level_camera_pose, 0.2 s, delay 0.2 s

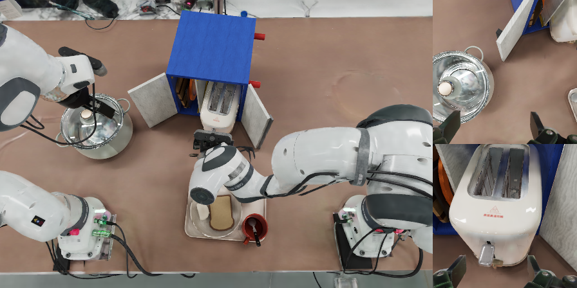R -4 919 377, 11 63 77, 99 -1 -14, 77. L -342 665 351, 7 98 16, 92 0 -40, 85. Camera 1036, 0 94 35, 100 0 0
R499730344511563577599499486077 L414666338507598516592500460085

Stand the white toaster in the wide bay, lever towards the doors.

R499742347511561578599500486077
